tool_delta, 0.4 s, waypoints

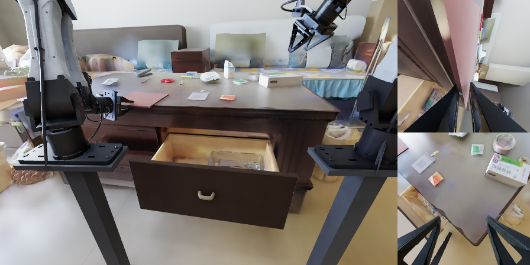R 333 34 661, -30 83 47, 85 1 53, 83. L -274 221 680, 53 27 80, 13 -96 24, 21. Camera 225, -1 46 89, 100 3 0

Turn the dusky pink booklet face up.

R500500500500500500501 L500501500501500500498
